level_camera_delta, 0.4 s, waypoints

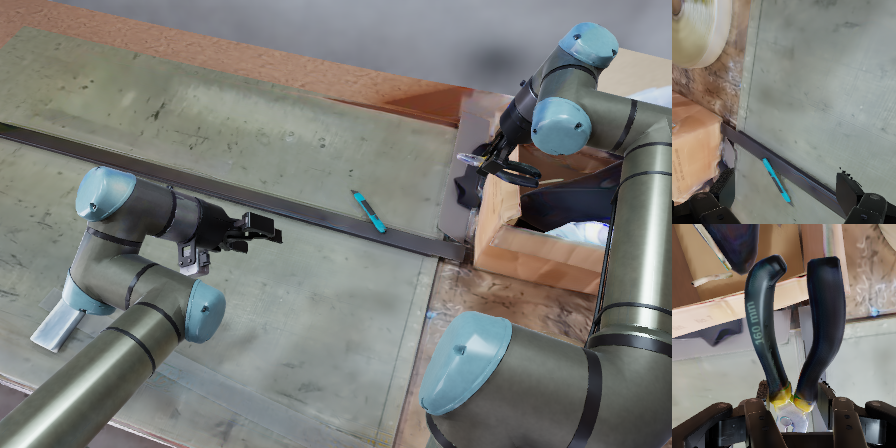R 303 735 612, -21 97 10, -43 0 -90, 43. L -136 750 436, 58 78 21, -81 58 7, 81. Camera 1024, 0 84 54, 100 0 0

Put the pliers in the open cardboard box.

R673505476501493502460 L500500500500500500499
